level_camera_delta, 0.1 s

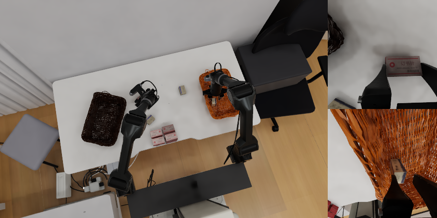R 302 1342 480, 14 97 -20, 99 -14 4, 36. L -131 1396 502, -29 91 30, 71 -1 71, 68. Camera 1428, 0 96 29, 100 0 0

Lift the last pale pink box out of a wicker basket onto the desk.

R494501503502500501499 L498510500499500500459
